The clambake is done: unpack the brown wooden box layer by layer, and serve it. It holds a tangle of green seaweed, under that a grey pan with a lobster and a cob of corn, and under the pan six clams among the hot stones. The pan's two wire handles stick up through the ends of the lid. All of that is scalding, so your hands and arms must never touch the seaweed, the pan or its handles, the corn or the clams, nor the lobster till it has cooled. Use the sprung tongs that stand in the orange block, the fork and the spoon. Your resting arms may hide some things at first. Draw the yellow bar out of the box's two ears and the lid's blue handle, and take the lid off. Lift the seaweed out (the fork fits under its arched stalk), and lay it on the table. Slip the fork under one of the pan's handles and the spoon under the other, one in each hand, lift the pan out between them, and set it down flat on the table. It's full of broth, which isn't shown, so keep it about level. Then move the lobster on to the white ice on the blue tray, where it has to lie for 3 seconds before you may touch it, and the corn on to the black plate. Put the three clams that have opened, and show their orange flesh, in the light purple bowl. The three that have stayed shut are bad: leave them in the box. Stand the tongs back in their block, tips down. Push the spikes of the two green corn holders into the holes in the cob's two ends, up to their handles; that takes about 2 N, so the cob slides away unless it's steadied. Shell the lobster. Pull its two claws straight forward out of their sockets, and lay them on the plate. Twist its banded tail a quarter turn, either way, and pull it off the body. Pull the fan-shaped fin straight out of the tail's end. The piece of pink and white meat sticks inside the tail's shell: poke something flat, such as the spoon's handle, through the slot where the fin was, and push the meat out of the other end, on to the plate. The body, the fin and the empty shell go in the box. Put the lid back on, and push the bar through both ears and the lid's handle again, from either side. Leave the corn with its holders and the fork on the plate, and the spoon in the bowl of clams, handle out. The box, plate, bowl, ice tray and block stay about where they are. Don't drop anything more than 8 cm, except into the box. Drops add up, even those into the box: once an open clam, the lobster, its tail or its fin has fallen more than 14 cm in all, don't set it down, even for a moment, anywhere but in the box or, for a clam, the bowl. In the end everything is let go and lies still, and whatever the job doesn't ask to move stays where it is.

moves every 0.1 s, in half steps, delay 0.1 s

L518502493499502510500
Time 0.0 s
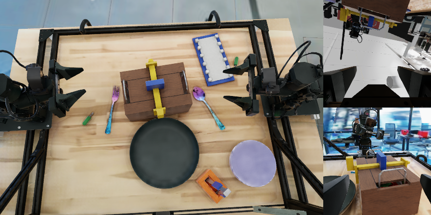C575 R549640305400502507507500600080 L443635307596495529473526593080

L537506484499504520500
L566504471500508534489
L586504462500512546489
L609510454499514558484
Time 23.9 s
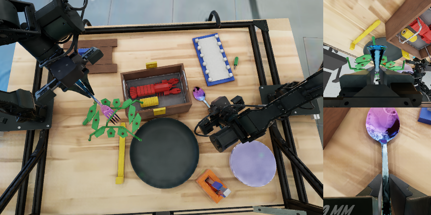C575 R549687298468578553585499553007 L451627289542580457571501570007

R500500500500500500493 L422520418500514500493
L424532420500516500493
L426538422500516500493
L432552426498514500493
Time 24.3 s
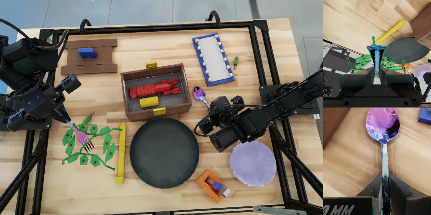C575 R549687298468578553585499553007 L435632273537580452578501562007

L436560431498514500493
L443572437500514500493
L449576443500514500493
L455578450498512500493
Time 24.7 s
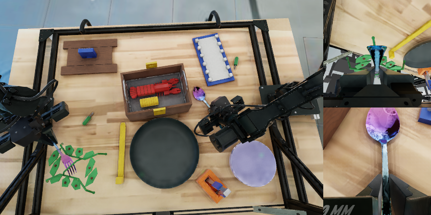C575 R549687298468578553585499553007 L423645259531580449584501554008

L458576456498510500493
L466574464500508500493
L472570468500508500493
L485560483
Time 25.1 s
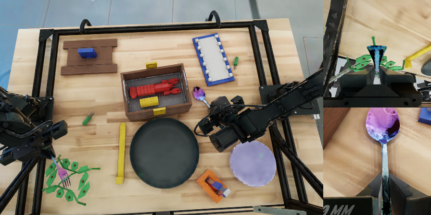C575 R549687298468578553585499553007 L415660251528580446588502548008

L492548494
L500526498510500505493
L500510498518500509493
L502500498521498511493
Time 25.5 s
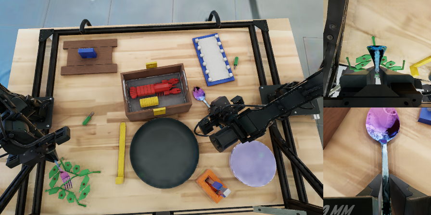C575 R549687298468578553585499553007 L414667249526582448589501546008

L500502500521500511493
L500500500514500507493
hold
hold
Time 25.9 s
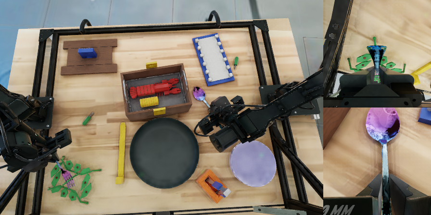C575 R549687298468578553585499553007 L414668249520589459589501547008

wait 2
R500484500500498500493 L491500518
R500468502500496500493 L482502537
R501454516500476502493 L478500545
R504448530500456502493 L476498545
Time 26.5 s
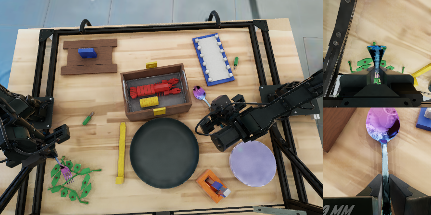C575 R549683298466579552583500556007 L412668254520589459588501547008

R507440548502432500493 L484480533
R509432557502418500493 L491464520
R511430563504410500493 L509464524498486496493
R513430563502406502493 L522476537496472492493
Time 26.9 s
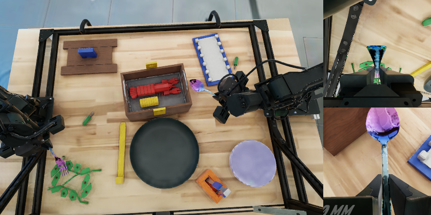C575 R551671308447579530549499587007 L409663260521589459588501548008

R513440553502416502493 L543484558495452486493
R512446547502426502493 L556484573491438484493
R506462534500446502493 L568484586489426479493
R505470526500462502493 L573484592487420475493
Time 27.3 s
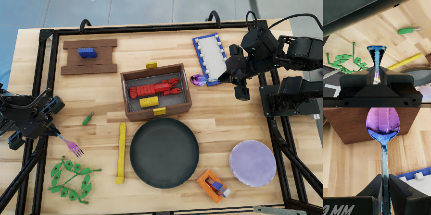C575 R553660318439580497496501600007 L418659272544583467565496576008

R503486510500482500493 L573486594487420473493
R500494502500492500493 L573486594487420473493
L566484584489428475493
L558484577491434478493
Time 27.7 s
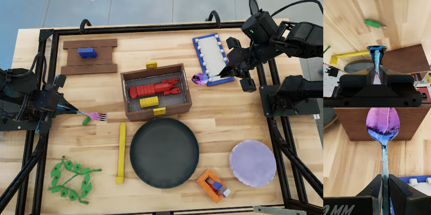C575 R553658320440580489483501599007 L433656290570571492515497599008

L541490554493452484493
L528494538495466488493
L513498519498484494493
L504500508
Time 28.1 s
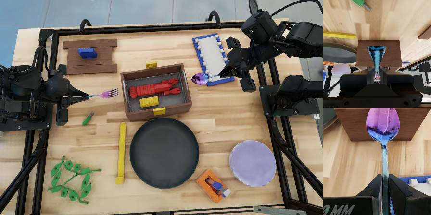C575 R553658320440579488483502599007 L440654300577563512484502599008

hold
hold
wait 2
R482500499500502502493 L518500501
R464500494 L536500504
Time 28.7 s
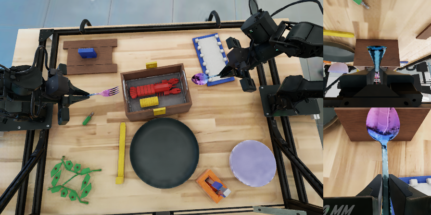C575 R552658320440579488482502598007 L441655301576563513482501598008

R446500491500502506493 L556498509
R436498491500500506493 L564500509498502500493
R450494491500502504493 L554492509
R464486494 L538488506
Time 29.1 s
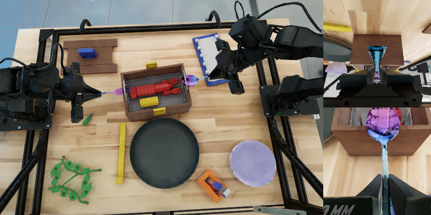C575 R543658318438577488483501599007 L451655302576564512483502598008

R484476497 L520474501
R494464500 L506466500
R500456502 L500458500
R500454502 L500454502
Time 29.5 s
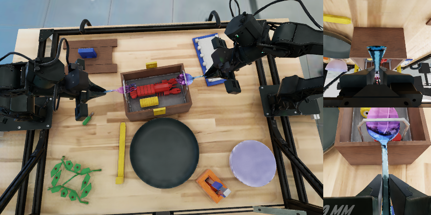C575 R539651318438578489484502599007 L455649303576565511484502599008

R502436502 L502434502
R502420500 L502418500
R500414500 L500412500
R500418500 L500416500
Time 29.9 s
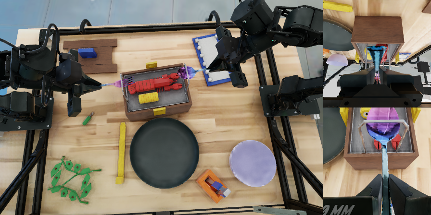C575 R540639318438578489484501599007 L455637303576564512483502599008

R500438500 L500436500
R500456500 L500454498
R500480500 L500480500
R500492502 L500490500
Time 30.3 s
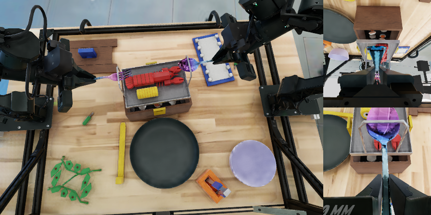C575 R539628318438577489484501599007 L455626303576564511483502599008

hold
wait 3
R495500516 L497498518
R492500534 L494500534
R487498561 L487500559
